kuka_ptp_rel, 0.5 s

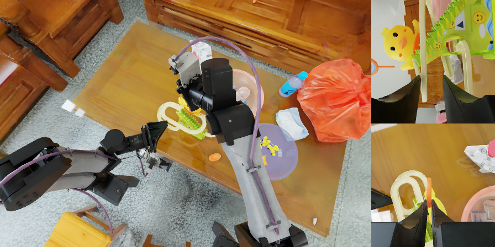R joints 43 125 134 -44 -19 -17, 391 120 497, 34 77 -54, 93 -37 6, 5. L joints -18 84 4 74 28 95, 300 161 352, 68 -72 -11, -5 10 -99, 29. Camera 151 -3 986, 29 14 -95, 44 -90 0

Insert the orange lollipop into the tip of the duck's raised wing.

R: PTP_REL {A1 0.28, A2 -0.64, A3 -2.46, A4 1.90, A5 0.25, A6 0.17}
R: GRIP(0.0)
L: PTP_REL {A1 -1.48, A2 3.39, A3 2.59, A4 0.90, A5 -1.56, A6 0.23}
L: GRIP(28.8)
